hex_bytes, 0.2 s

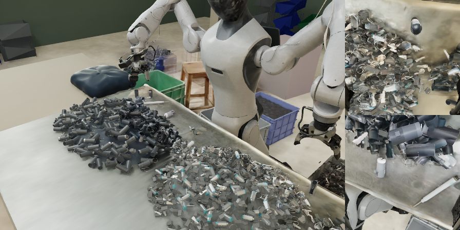R -172 573 1356, 5 90 -44, -71 34 61, 121. L 500 582 768, 12 98 13, 73 0 -68, 121. Camera 761, 0 49 87, 100 0 0

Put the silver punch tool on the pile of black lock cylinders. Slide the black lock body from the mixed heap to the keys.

8008008008008008000807FE80080E80080080008E
